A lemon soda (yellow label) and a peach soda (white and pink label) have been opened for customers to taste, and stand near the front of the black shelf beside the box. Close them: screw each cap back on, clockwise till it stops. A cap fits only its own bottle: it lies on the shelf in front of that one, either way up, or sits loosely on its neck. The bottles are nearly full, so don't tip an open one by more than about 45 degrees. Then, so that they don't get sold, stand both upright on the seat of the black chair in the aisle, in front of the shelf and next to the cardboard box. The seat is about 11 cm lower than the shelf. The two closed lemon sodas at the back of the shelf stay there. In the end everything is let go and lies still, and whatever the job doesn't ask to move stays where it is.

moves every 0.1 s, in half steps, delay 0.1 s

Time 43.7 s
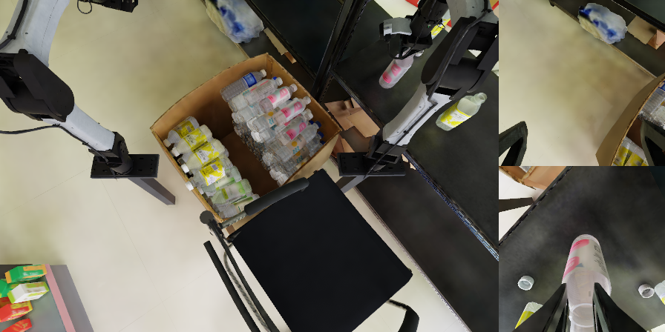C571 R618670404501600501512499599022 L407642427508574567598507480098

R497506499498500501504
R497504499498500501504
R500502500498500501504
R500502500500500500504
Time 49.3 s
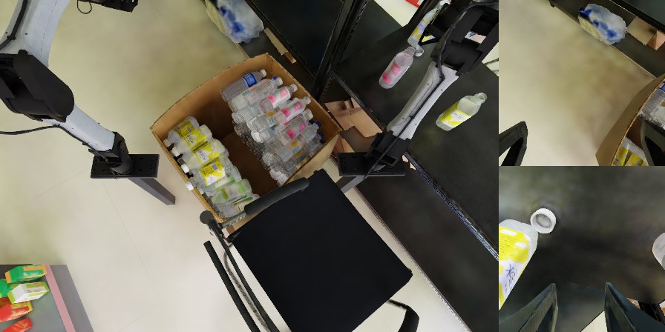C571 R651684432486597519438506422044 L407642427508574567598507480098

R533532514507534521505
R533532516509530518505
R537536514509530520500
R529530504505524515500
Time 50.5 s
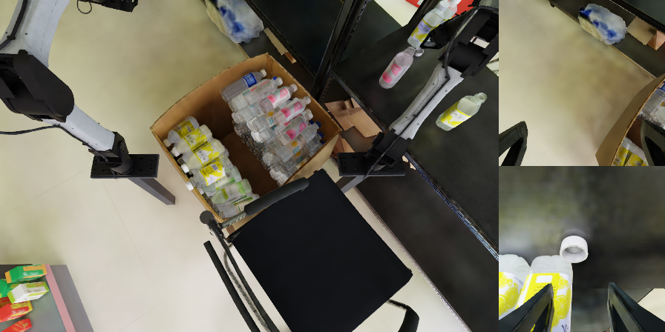C571 R660693437479592532418501443048 L407642427508574567598507480098

R520520497503510509500
R515520495501508508500
R511518494500506506500
R509512495500504506500
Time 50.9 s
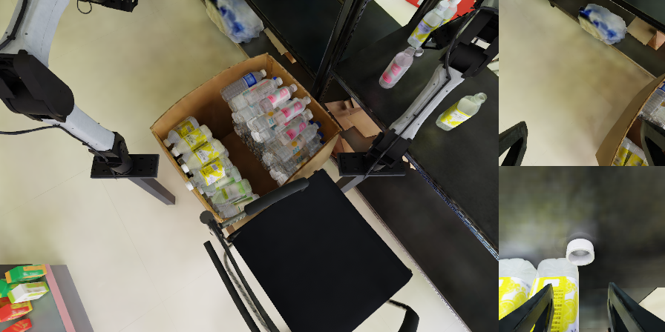C571 R662694437478592533416500446048 L407642427508574567598507480098

R509510495501504504500
R509510495
R509508495
R509506495
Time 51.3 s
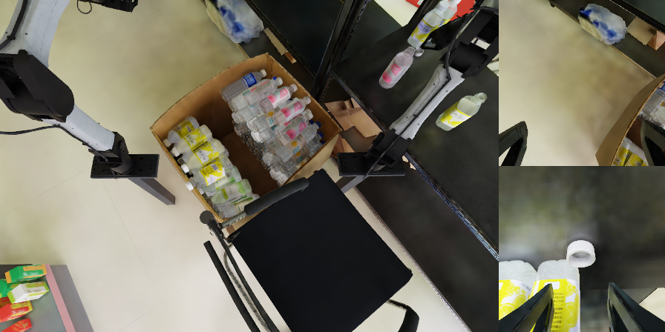C571 R662695437478591534415499447048 L407642427508574567598507480098

R506504498
R502504499
R500504500
hold
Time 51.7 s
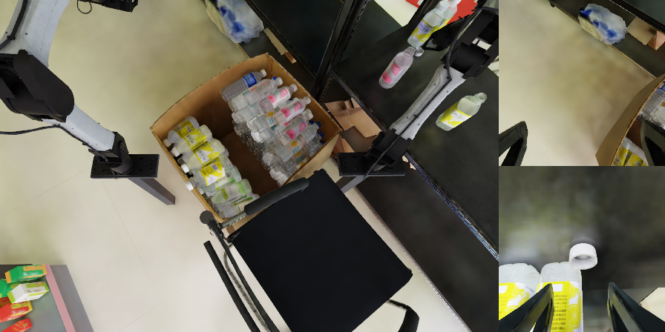C571 R663695437477591535415499448048 L407642427508574567598507480098

hold
hold
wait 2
R498506501
R496514501499502503500
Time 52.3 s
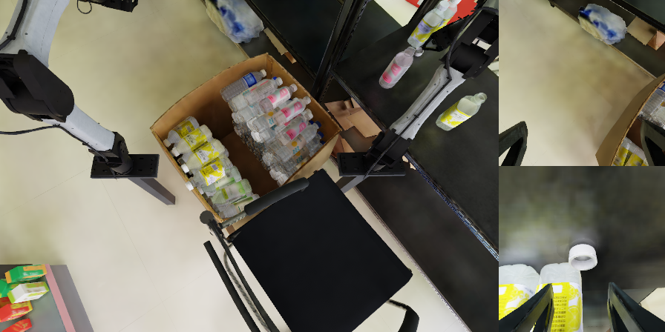C571 R663696437477591535415499448048 L407642427508574567598507480098

R494524502
R493528505
R491526505
R489522506
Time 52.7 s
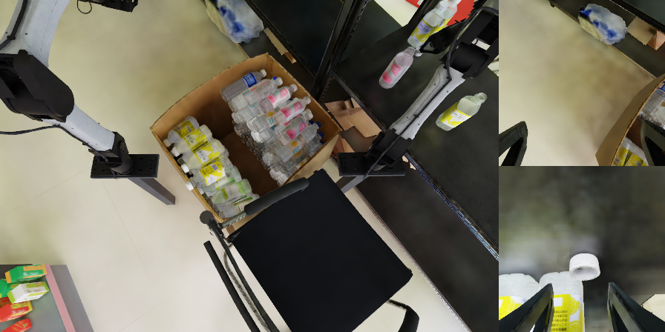C571 R663699437477591535414498449048 L407642427508574567598507480098

R488516508498502501500
R488514508
R490516508
R489512506
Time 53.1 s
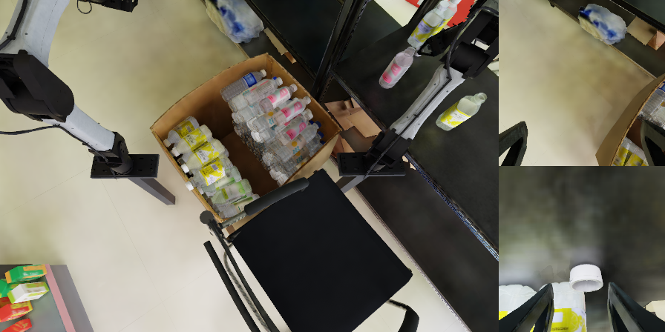C571 R663702438477591535413498450048 L407642427508574567598507480098

R487512507
R486512509
R486508509
R486506507
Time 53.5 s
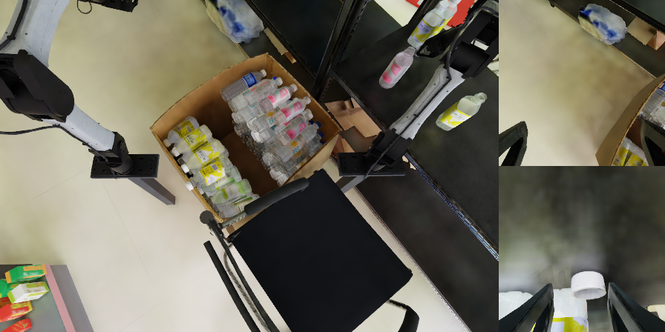C571 R663704438477591535413497451048 L407642427508574567598507480098

R486502507
R486500507
R486500507
R486500507
R489500506
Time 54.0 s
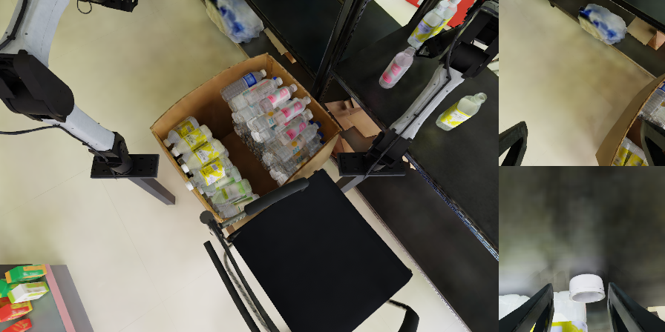C571 R662705438477591535413497451048 L407642427508574567598507480098

R495500504
hold
hold
hold
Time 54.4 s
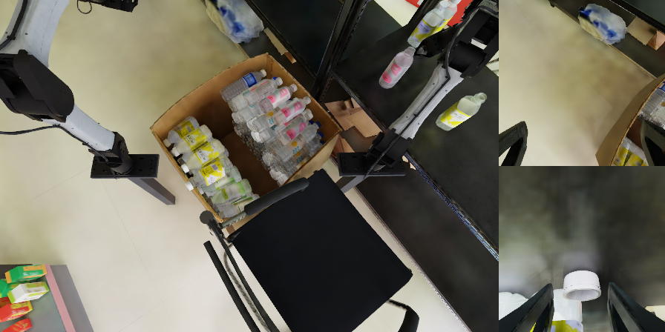C571 R661705439477591534414497450048 L407642427508574567598507480098

R501502502
R499504503
R497506503
R497510503
R496508501
R498508501
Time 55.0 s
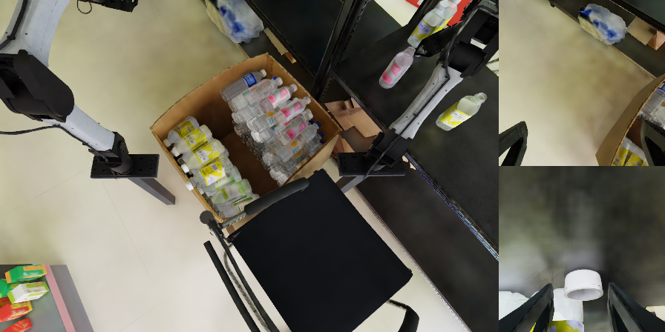C571 R661705440477591535414497450048 L407642427508574567598507480098

R499504498
hold
R499504498500500500495
R499504498500500500495
R499502498498500501492
